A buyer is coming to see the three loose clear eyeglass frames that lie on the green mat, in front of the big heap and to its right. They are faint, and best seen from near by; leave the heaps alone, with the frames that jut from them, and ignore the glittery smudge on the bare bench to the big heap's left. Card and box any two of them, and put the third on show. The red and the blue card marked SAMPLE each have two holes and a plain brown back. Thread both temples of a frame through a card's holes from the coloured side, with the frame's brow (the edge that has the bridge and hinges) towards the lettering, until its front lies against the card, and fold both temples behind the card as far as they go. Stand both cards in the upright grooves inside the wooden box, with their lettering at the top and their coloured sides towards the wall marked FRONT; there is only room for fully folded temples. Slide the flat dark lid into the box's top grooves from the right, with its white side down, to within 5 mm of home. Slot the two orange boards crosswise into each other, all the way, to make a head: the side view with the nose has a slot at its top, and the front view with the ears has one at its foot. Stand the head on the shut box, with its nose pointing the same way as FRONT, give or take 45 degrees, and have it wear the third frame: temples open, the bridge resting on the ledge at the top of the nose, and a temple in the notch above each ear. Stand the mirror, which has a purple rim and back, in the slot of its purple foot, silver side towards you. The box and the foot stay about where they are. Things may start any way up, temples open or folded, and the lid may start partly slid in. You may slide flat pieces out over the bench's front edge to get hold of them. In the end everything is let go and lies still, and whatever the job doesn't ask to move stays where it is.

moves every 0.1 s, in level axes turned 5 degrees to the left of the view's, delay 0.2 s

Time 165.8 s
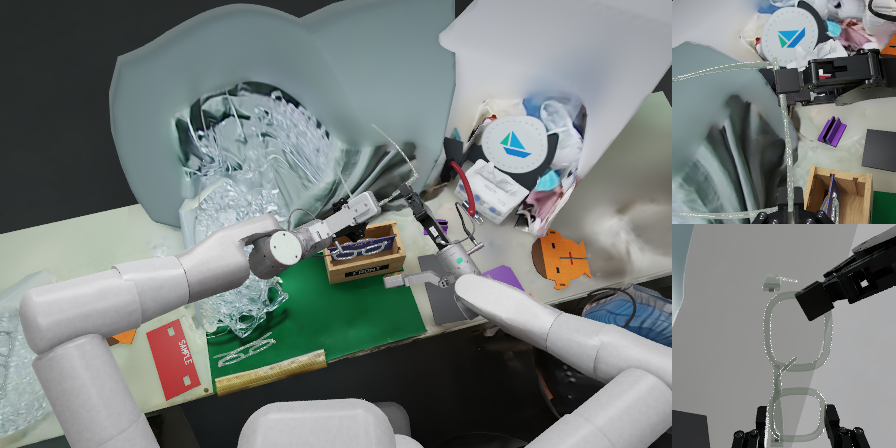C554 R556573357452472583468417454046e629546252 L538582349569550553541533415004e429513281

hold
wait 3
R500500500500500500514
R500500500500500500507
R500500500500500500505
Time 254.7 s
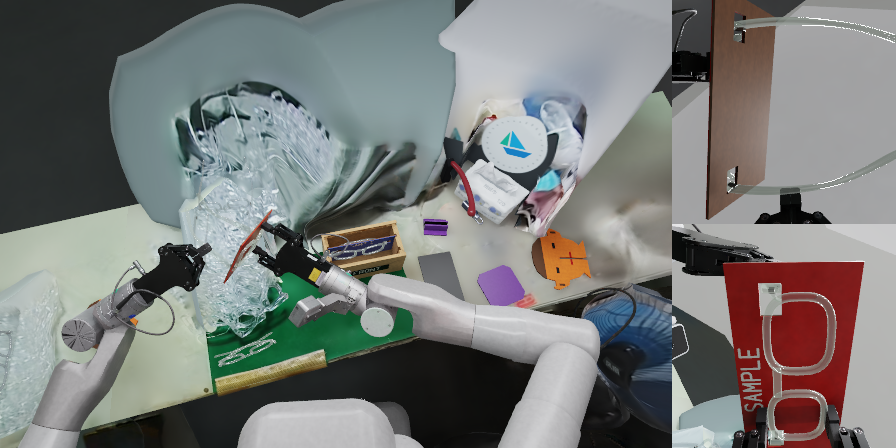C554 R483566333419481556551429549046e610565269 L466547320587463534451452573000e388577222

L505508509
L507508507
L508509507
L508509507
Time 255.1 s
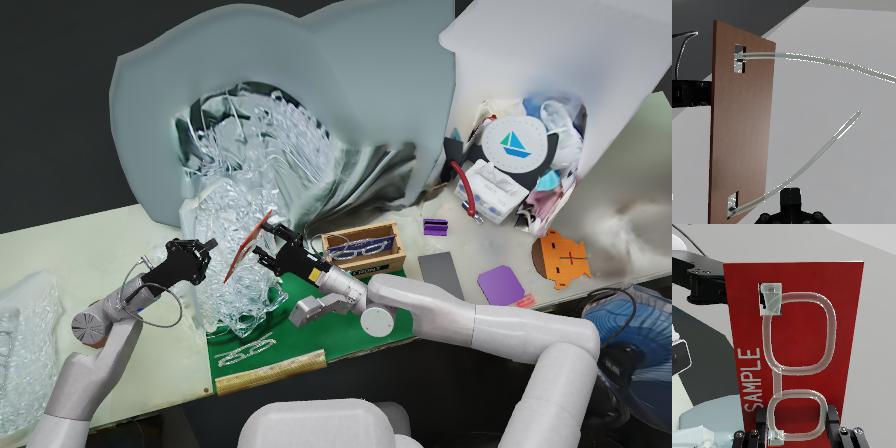C554 R483566333419481556551429549046e610565269 L468552324587463534451452573000e391581226

L504505504
L505504503
L508507503
L510509503
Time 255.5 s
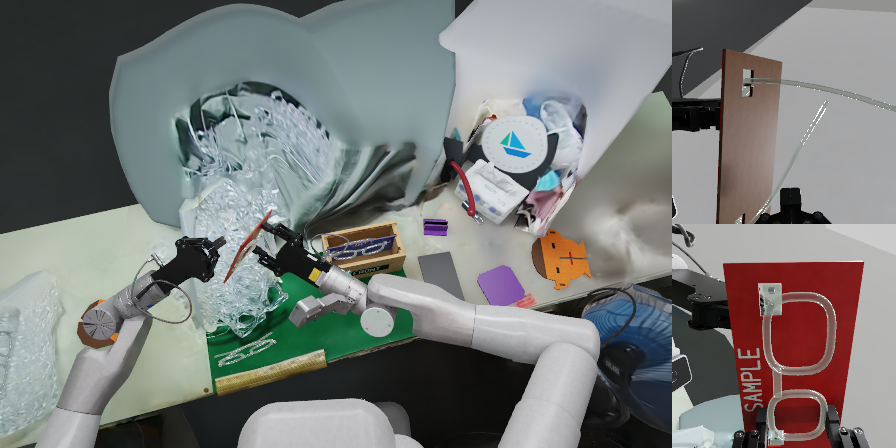C554 R483566333419481556551429549046e610565269 L471555326587463534451452573000e393585228

L508507503
L508506501
L510505499e499498502
L502506497e495494498
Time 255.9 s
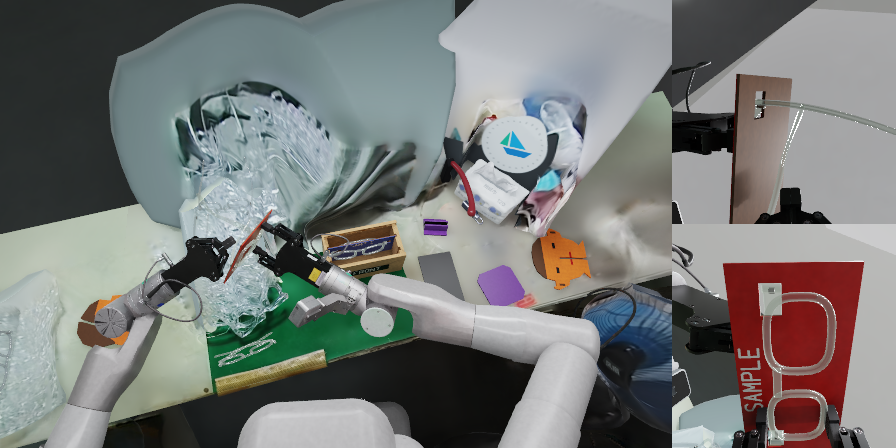C554 R483566333419481556551429549046e610565269 L474558327587463534451452573000e394586229

L493507494
L489509495
L488510495
L491507497
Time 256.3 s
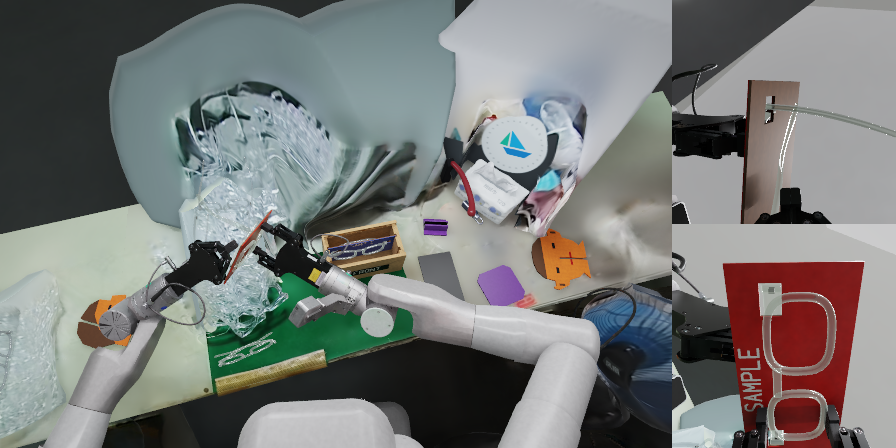C554 R483566333419481556550429549046e610565269 L472560325586462533451452573000e393585228

L494508503
L496509507
L498510510
L498510510
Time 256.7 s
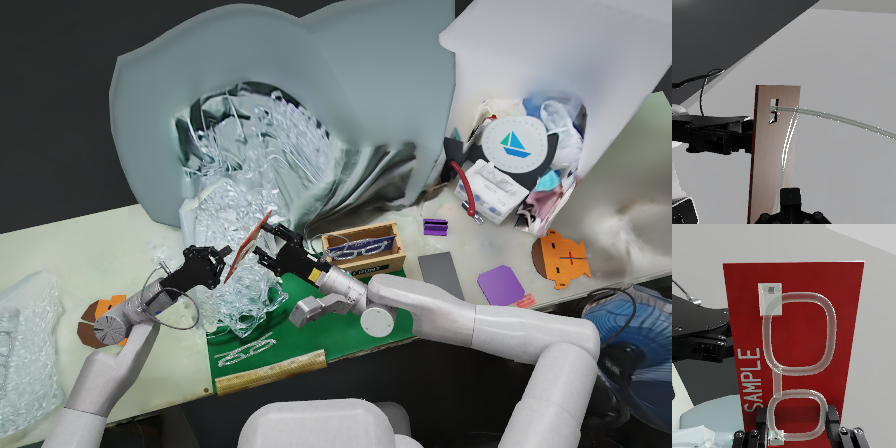C554 R483566333419481556551429549046e610565269 L470564326587463534451452573000e393585228

L498509509e502501508
L499508509e502500509
L501509511
L501508512
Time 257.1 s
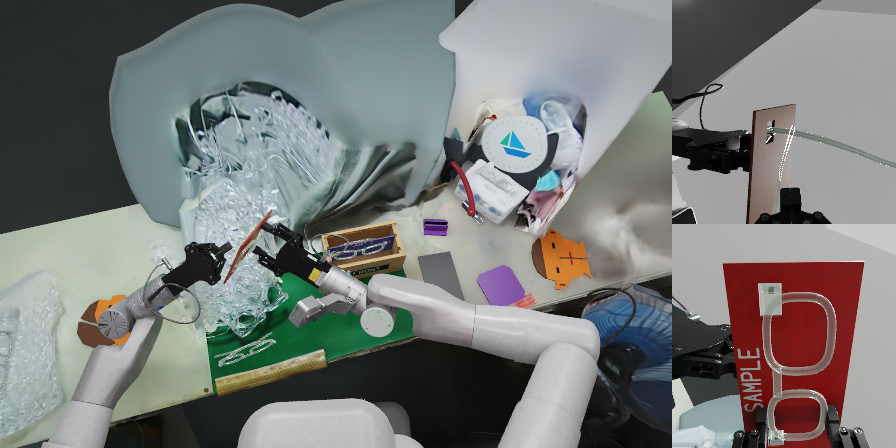C554 R483566333419481556551429549046e610565269 L470568330587463534451452573000e395587231

L501508511
L501508511
L501509512
L501506510
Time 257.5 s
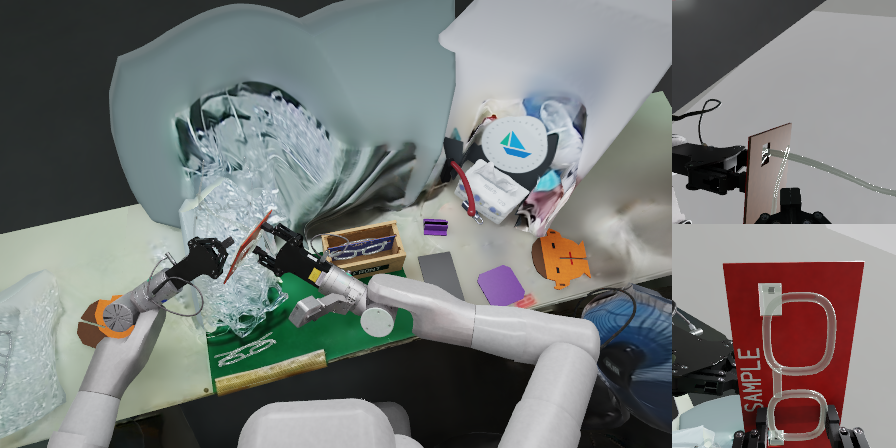C554 R483566333419481556551429549046e610565269 L470572334587463534451452573000e398589235

L501506510
L502507511e504499511
L502507512e504499512
L502507512
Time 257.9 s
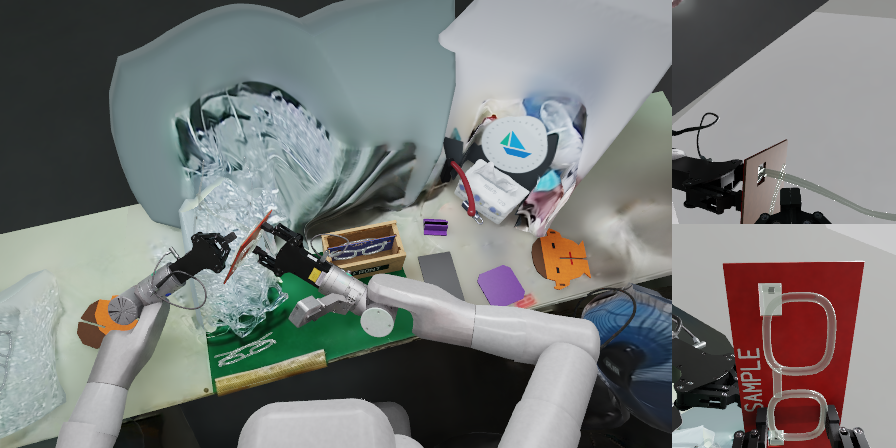C554 R483566333419481556551429549046e610565269 L471575338586463534451453573000e401591239

L502507512
L502506511
L503498509
L505491508
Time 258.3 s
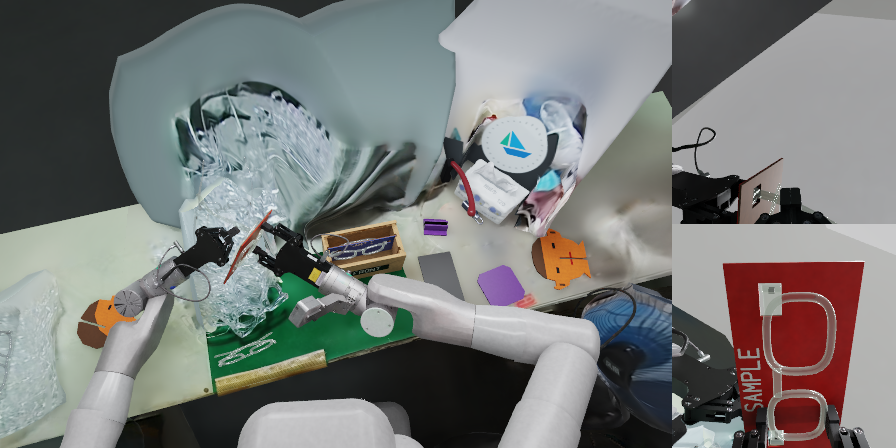C554 R483566333419481556551429549046e610565269 L472578343587463534451453573000e404591244

L507488508
L507489507
L503488501e493492502
L500486496e488489497
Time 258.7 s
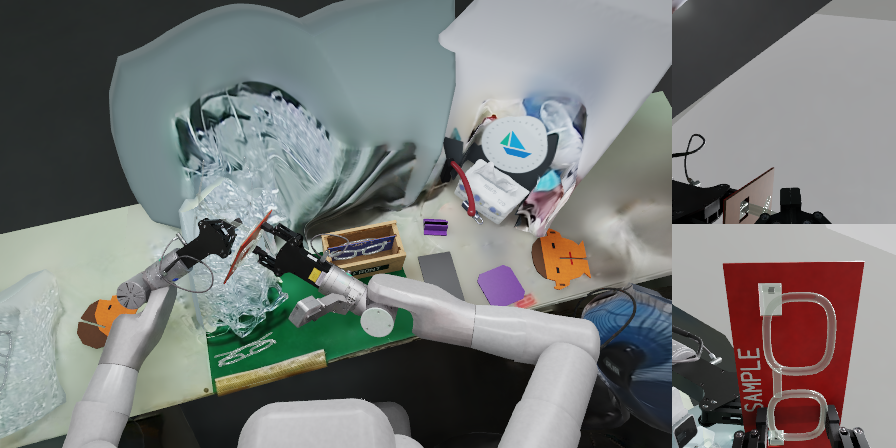C554 R483566333419481556551429549046e610565269 L474574346586463534451453573000e404590246

L498486493
L499490494
L497492493
L496492491
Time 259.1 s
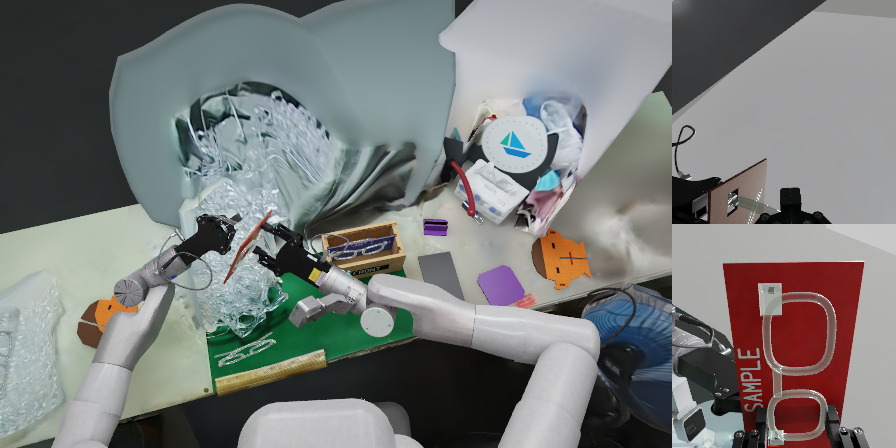C554 R483566333419481556551429549046e610565269 L474569345587463534451452573000e401588245

L495490489
L496491489
L497494493
L499495492
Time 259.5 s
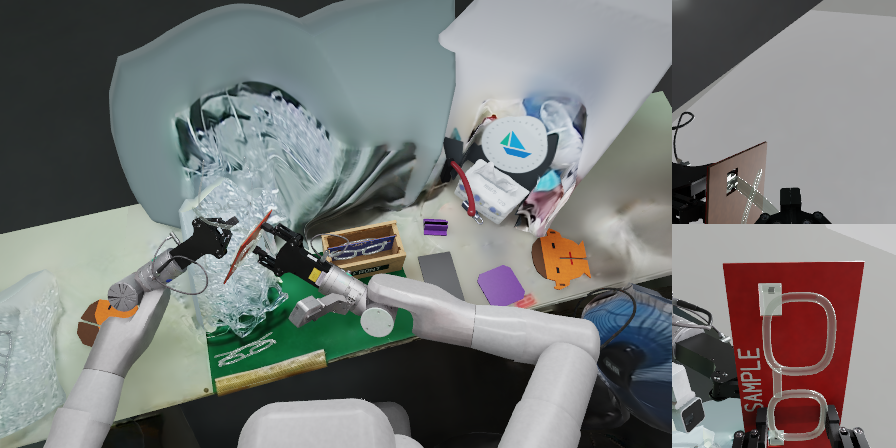C554 R483566333419481556551429549046e610565269 L472565341587463534451452573000e398586242

L500493489e489490490
L501493486e488489489
L502494485
L502497490
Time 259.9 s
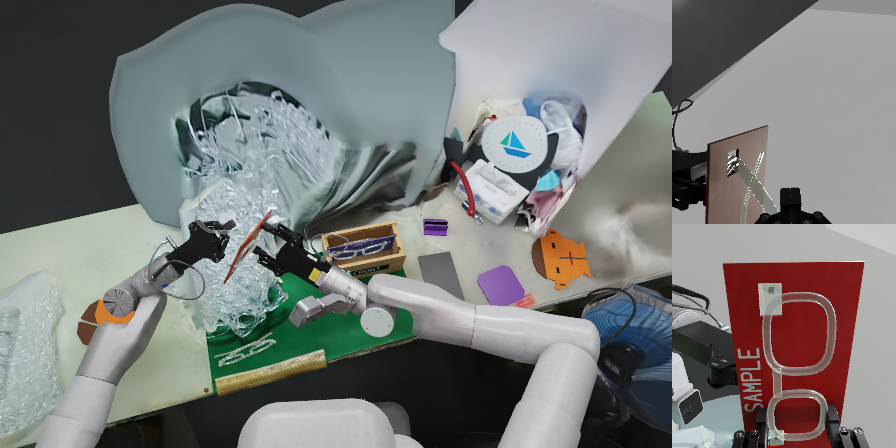C554 R483566333419481556551429549046e610565269 L472563337586463534451452573000e395583240

L502497493
L502498493
L502498493
L502498494
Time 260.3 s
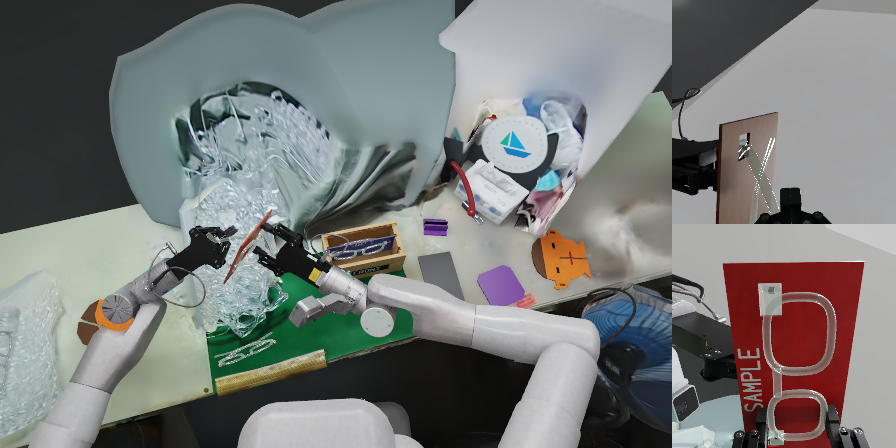C554 R483566333419481556551429549046e610565269 L473561333586463534451452573000e393581237

L502498494
L502498495
L501499495
L501499495
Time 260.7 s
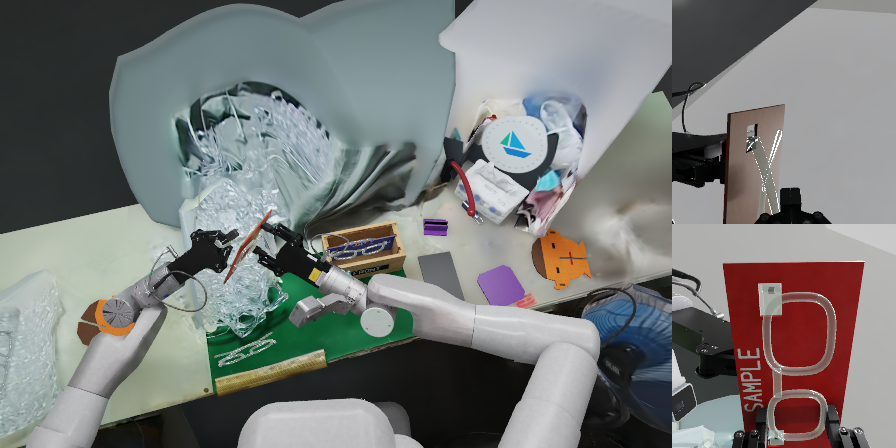C554 R483566333419481556551429549046e610565269 L474561332586463534451452573000e392580235

L501499495
L501498496
L501499497
L502500496
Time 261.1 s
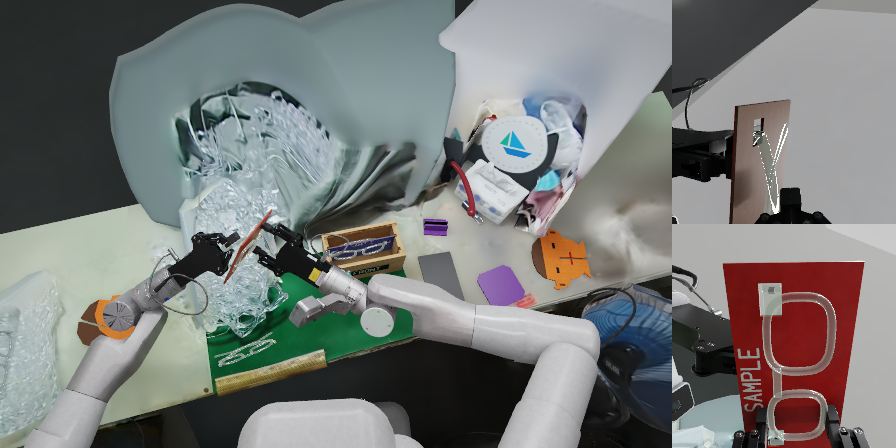C554 R483566333419481556551429549046e610565269 L475560330586463534451452573000e391579234

L503500496e496493498
L503499496e495493499
L503499495
L503499495
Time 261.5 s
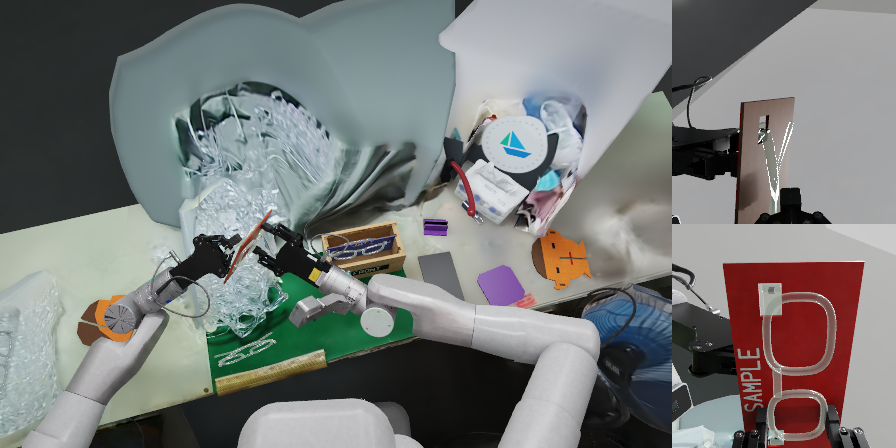C554 R483566333419481556551429549046e610565269 L476560329586463534451453573000e390578234

L502500496
L502500497
L502501497
L501501498
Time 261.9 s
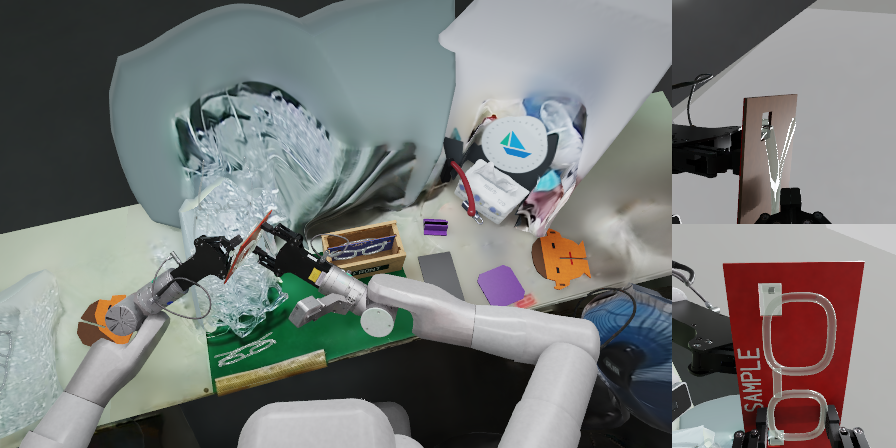C554 R483566333419481556551429549046e610565269 L476559328586463534450453573000e389577233

L501501498
L501501498
L501501498
L501501498
L501501498
L501501498
L501500499
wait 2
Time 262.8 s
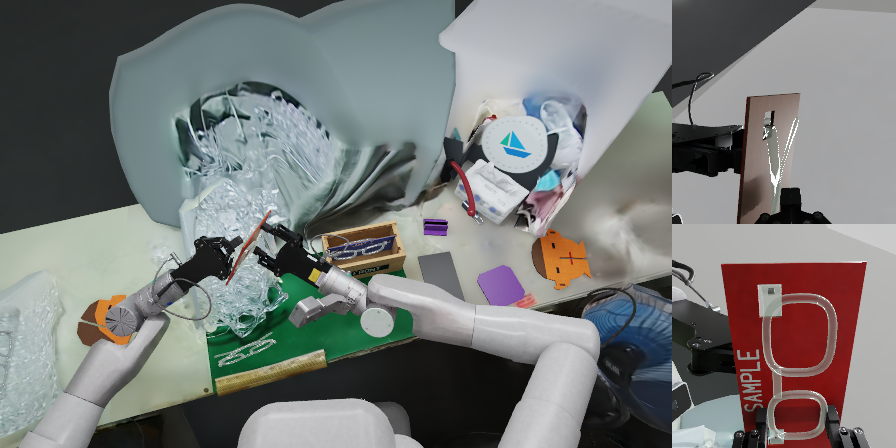C554 R483566333419481556550429549046e610565269 L476559328586462534451452573000e389577233

L502501499
L502501499
L499503499
L496505499
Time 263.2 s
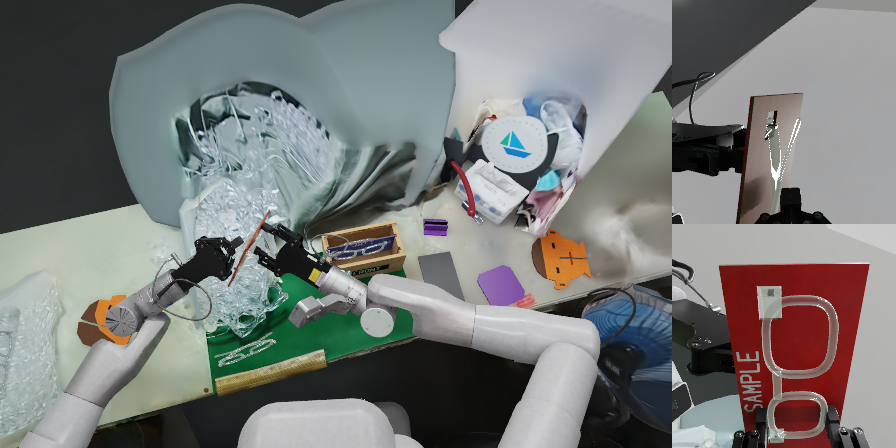C554 R483566333419481556550429549046e610565269 L477559328586462534451452573000e389577233

L494506500
L494506501
L495506501
L495505501
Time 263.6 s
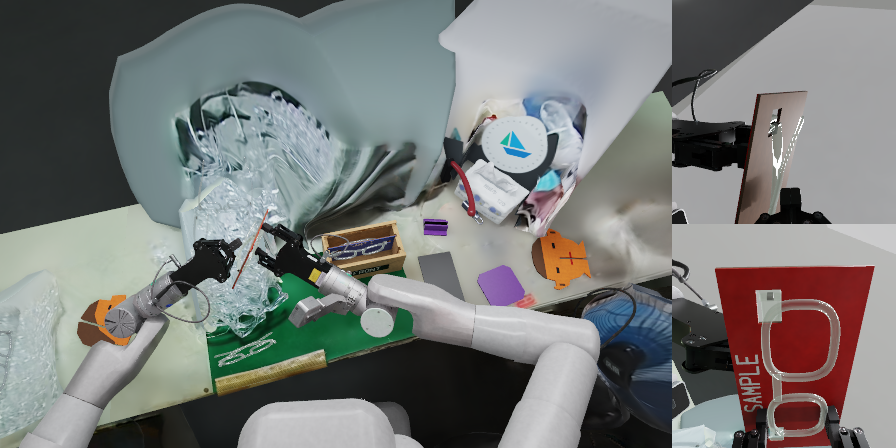C554 R483566333419481556551429548046e610565269 L475561327587462533451452573000e389577233

R499502498 L494503502
R499503498 L492501503
R499503498 L492501503
R499502499 L492500504
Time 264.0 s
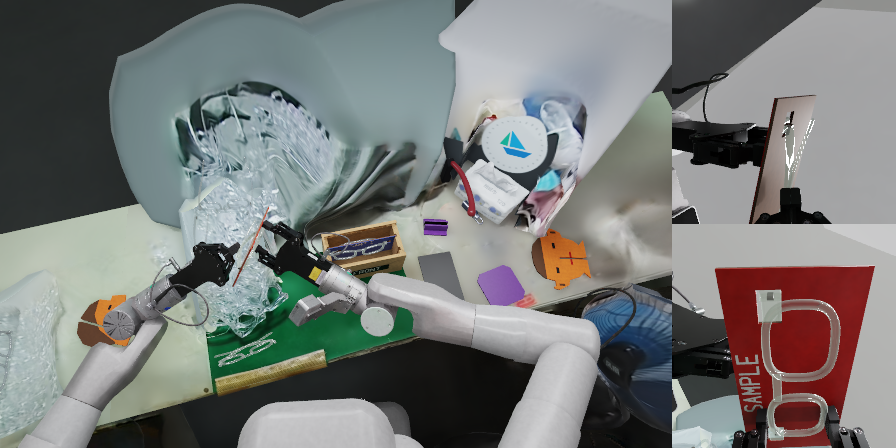C554 R483566333420480556551429548046e610565269 L474563326587463532452452574000e389577232

L492500504
L492500504
L492500504
L491500504
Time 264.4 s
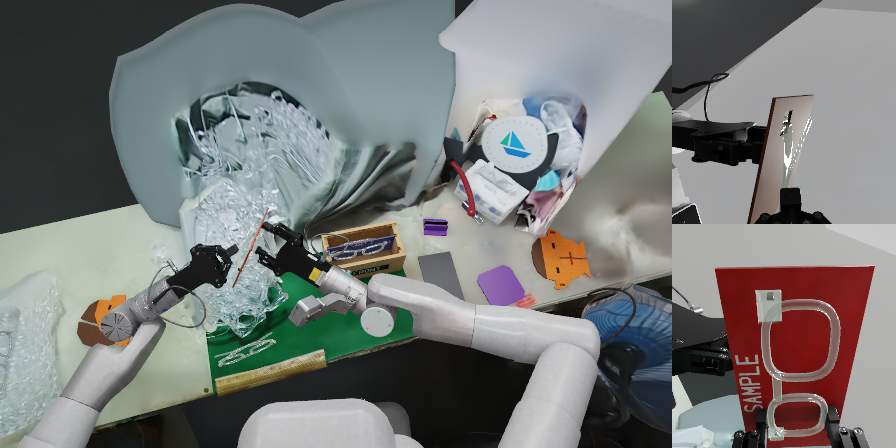C554 R483566333419481556551429548046e610565269 L473564326587463532452452574000e388576232

L492500504
L494499504
L495498504
L495497504
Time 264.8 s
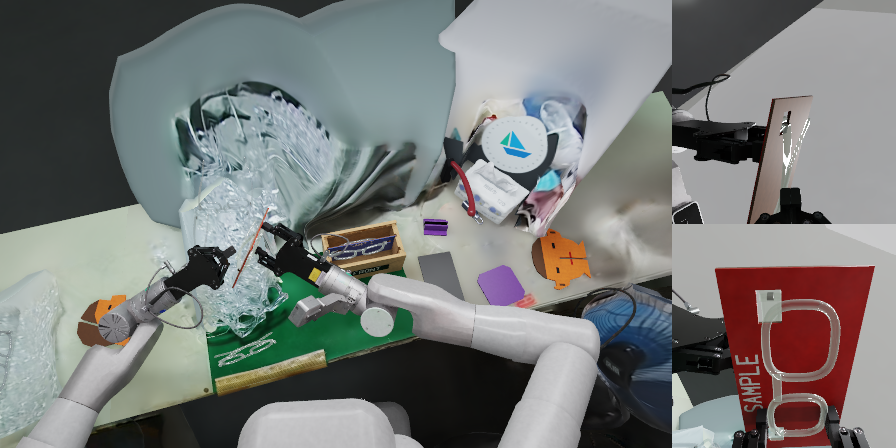C554 R483566333419481556551429549046e610565269 L472565325587463533452452574000e388576231

L495497504
L496497504
L497498503
L498499502
hold
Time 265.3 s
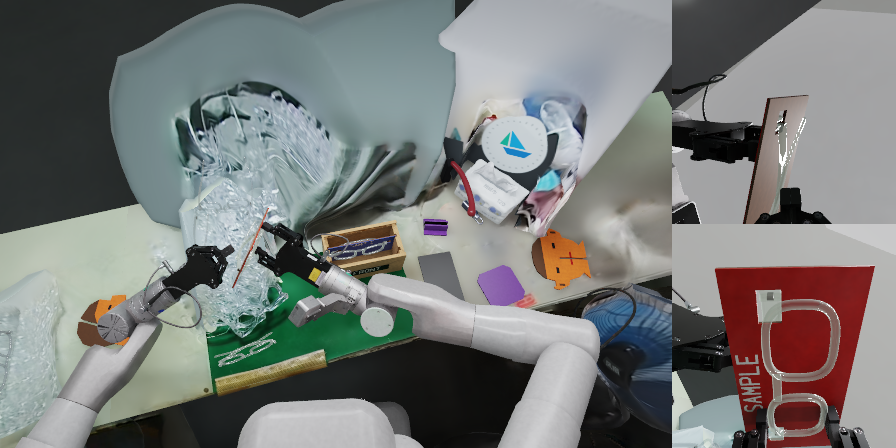C554 R483566333419481556551429549046e610565269 L471564326587463533451452573000e388576231

hold
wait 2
R502502501495501506490
R505505502490503512490
R506507503487504514490
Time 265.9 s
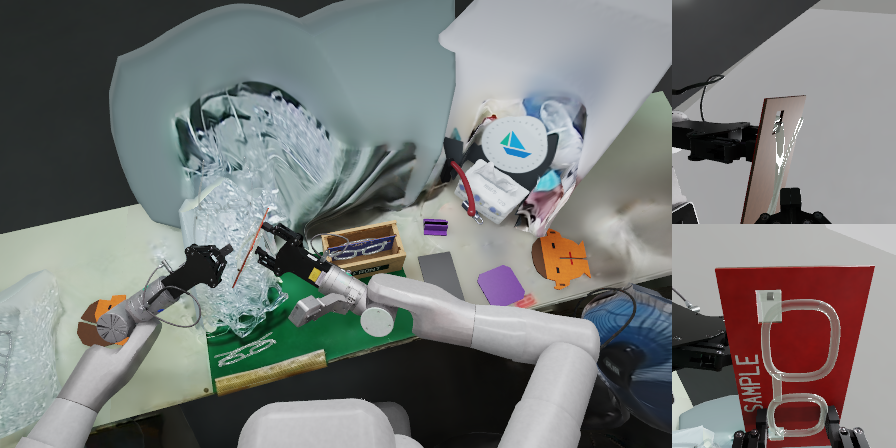C554 R483566333420479556553432550046e609566269 L471564326586463534451452573000e388576231

R505507502487503514490
R505506502488503514490
R505507503487504514490
R505507503487504514490
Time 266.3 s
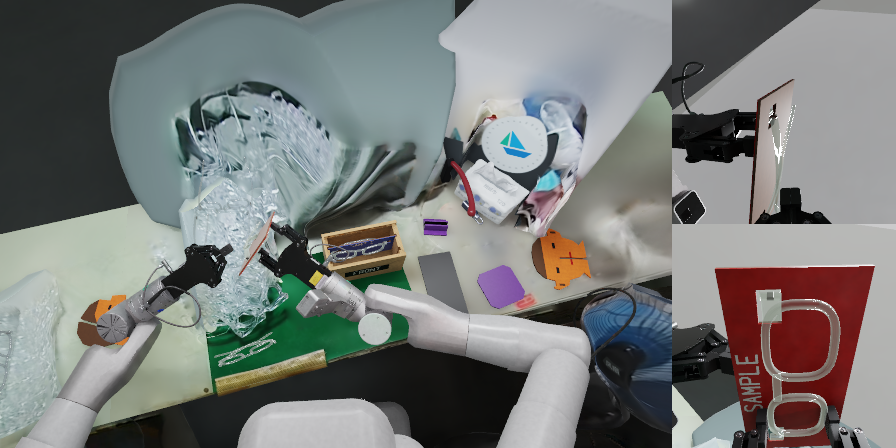C554 R486569334429475566569457558046e607573266 L471564326586463534451452573000e388576231

R505506502488503515490
R505506502488503515490
R505507503487503514490
R503504501492502508490
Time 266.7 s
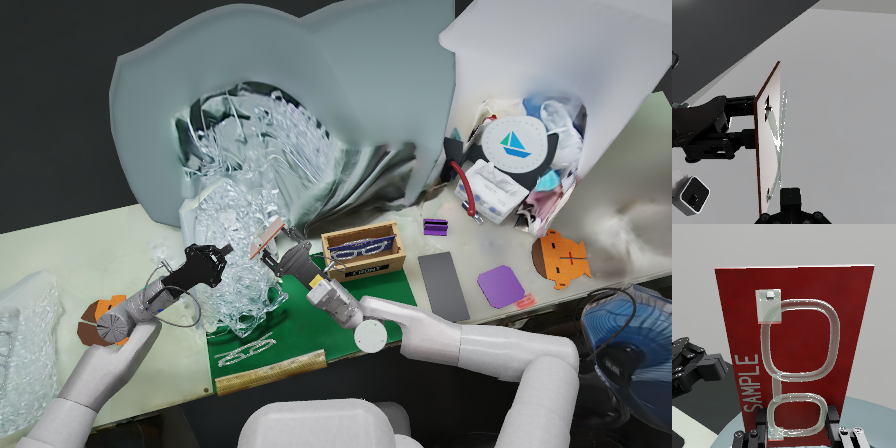C554 R488571336437473573578480560046e605578264 L471564326586463534451452573000e388576231

R503502501493502508490
R505503502490503511490
R503503501493502508490
R502503501493502509490
